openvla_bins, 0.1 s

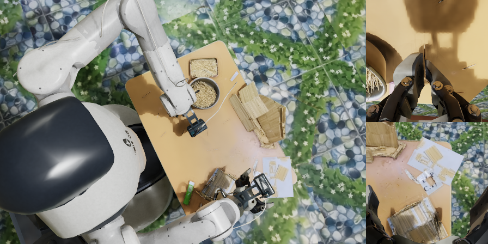R 260 213 1244, 70 -31 65, 50 86 -13, 126. L -15 -41 1422, 0 14 99, -83 55 -7, 0. Camera 1431, 0 -15 -99

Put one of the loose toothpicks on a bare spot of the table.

128 128 128 128 128 128 255 128 136 126 129 124 104 0
